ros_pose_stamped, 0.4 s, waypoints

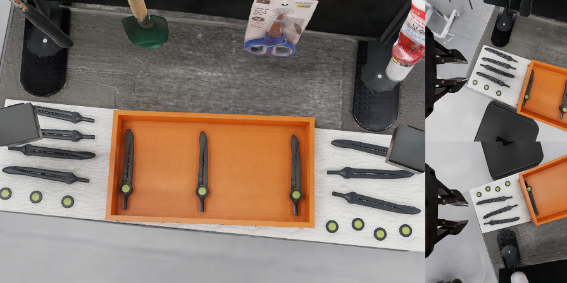R 435 -345 147, 10 -3 -99, 95 -28 11, 32. L 417 325 145, 10 4 -99, -94 -33 -11, 31. Camera 298 -21 950, 21 2 -98, 9 -100 0
right_pose: {position: {x: 0.4353, y: -0.3453, z: 0.1466}, orientation: {x: 0.799, y: 0.598, z: 0.031, w: 0.045}}
right_gripper: {position: 0.0324}
left_pose: {position: {x: 0.4175, y: 0.3251, z: 0.1454}, orientation: {x: -0.815, y: 0.576, z: -0.031, w: 0.045}}
left_gripper: {position: 0.0313}

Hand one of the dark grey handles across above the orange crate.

right_pose: {position: {x: 0.4349, y: -0.3458, z: 0.1467}, orientation: {x: 0.799, y: 0.599, z: 0.031, w: 0.045}}
right_gripper: {position: 0.0314}
left_pose: {position: {x: 0.4245, y: 0.3070, z: 0.1281}, orientation: {x: -0.795, y: 0.605, z: -0.025, w: 0.038}}
left_gripper: {position: 0.0216}
